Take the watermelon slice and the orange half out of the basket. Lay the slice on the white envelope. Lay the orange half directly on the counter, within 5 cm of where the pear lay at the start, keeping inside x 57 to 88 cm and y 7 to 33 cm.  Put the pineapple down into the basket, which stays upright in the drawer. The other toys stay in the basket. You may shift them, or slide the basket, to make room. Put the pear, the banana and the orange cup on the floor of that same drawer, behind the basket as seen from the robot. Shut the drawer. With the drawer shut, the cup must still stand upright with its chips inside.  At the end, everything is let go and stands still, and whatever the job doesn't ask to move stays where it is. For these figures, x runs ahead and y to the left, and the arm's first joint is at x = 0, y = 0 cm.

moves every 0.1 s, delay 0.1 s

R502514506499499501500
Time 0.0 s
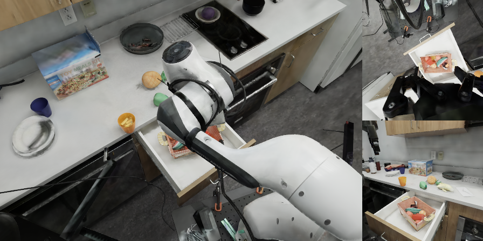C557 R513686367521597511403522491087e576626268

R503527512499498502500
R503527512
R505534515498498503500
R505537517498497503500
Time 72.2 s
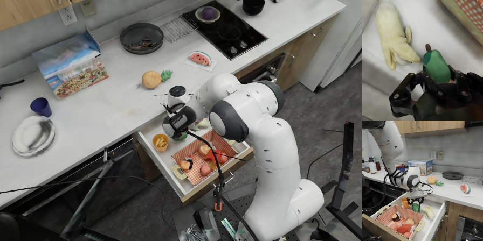C557 R494797419500600500478500402056e542648355

R501502502
R501503502
R501502502
hold
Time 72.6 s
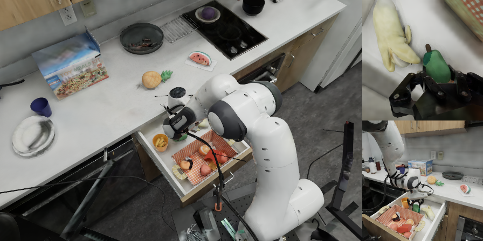C557 R494800419500600500478500402055e541650356

R500497501
R501497501
R501497500
R501497500
R501497500
R501497499
R501497499
R501498499
R501498499
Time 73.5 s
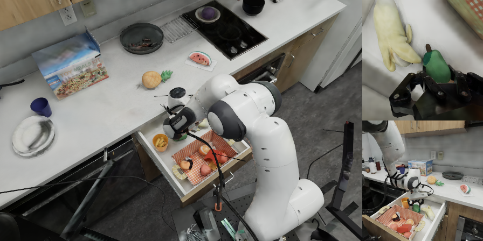C557 R494800420500600500478500402055e541650356

R501498499
R501498499
R501498499
R501498499
R501498499
R501498499
R501498499
R501499498
R501499498
R501499498
R501499498
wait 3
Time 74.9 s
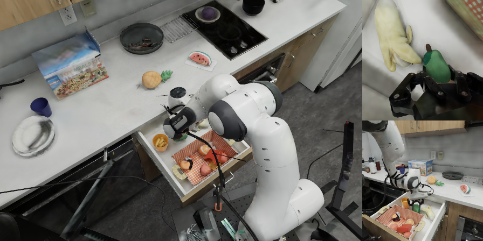C557 R494799420500600500478500402055e541650356

hold
hold
R499500500500500500522
R499500500500500500522
R499500500500500500522
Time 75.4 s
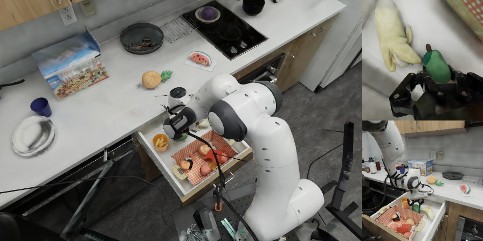C557 R494799420500600500478500402059e541650356

R499500500500500500514
R499500500500500500506
hold
hold
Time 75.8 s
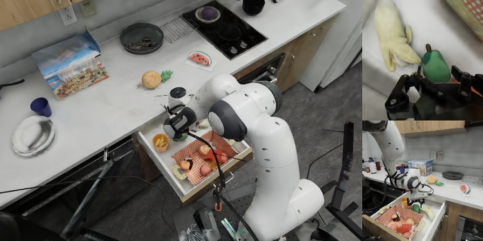C557 R494799420500600500478500402077e542649355

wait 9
R500487500
R500473500
R500456498
R502444495
R504438491498507500500
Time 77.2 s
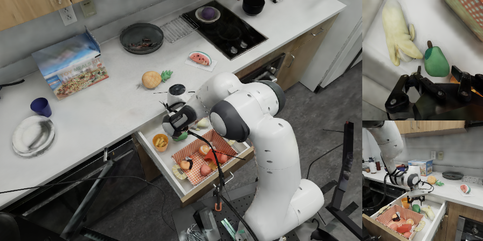C557 R493793421500600502479502402077e543646353

R506436489498515500500
R507447478497521500460
R508457469497524500460
R508475456497524500460
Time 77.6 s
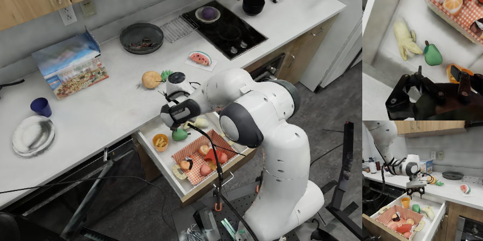C557 R493775420500600502465502406069e547637344

R509488447497523501460
R509497453498519501460
R510500453499518501469
R510500455500519501479
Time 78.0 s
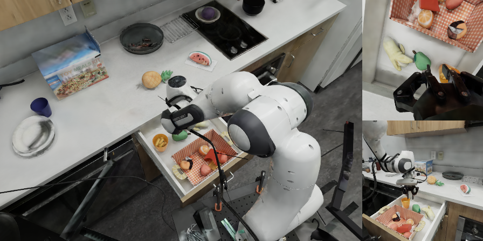C557 R495771407501600500446501416031e550631336

R509500460500518502488
R508500459500518502500
R508500461500518502500
R508500464501517502500
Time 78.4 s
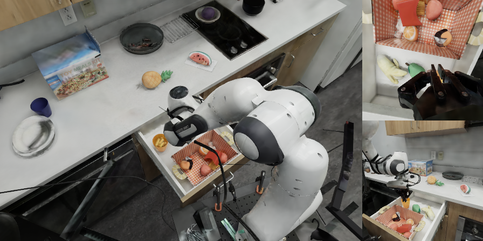C557 R497772395502600499432501426014e552628330

R506499474501513502500
R506502480501509502500
R505504485501507502500
R505507488500505502500
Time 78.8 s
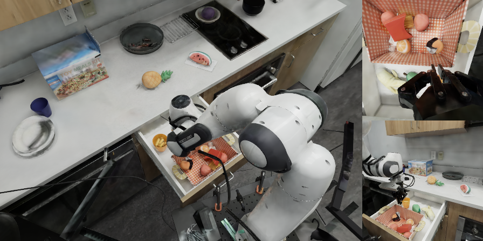C557 R499773387502600499424501435014e553626325

R504507490500504502500
R503506492500503502500
R502505494500503502500
R501505494500503502500
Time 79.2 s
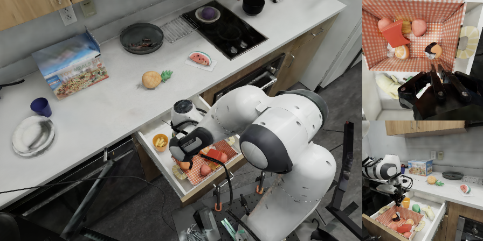C557 R500775383502600499422501437014e553625325

R500505494501503502500
R500505495501503502500
R500503497500503502500
hold
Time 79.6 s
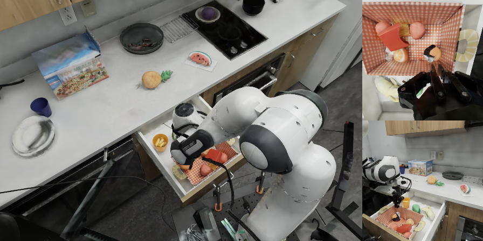C557 R501777381501600499421501439014e553625325

hold
R498500502
R498500502
R498500501
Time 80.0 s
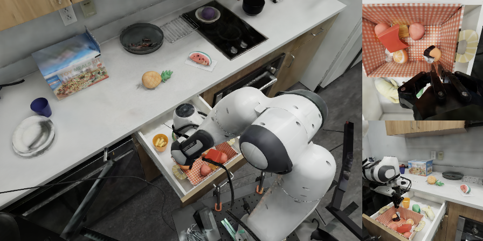C557 R501777381501600499420500440014e553625325

hold
hold
hold
hold
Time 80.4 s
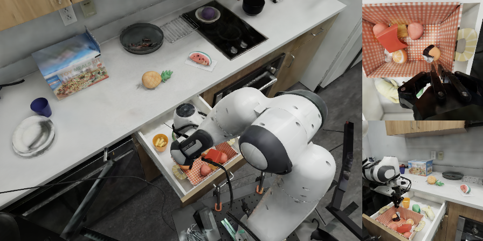C557 R501777381500600499419499441014e553625325

hold
hold
hold
hold
